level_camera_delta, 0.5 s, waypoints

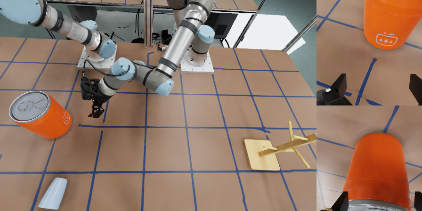R -657 598 288, 63 77 13, -31 9 94, 88. L -292 638 337, -64 75 -16, -32 -7 94, 88. Camera 817, 5 87 50, 100 -6 0

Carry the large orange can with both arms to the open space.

R493531510506512493500 L453516500495513505500
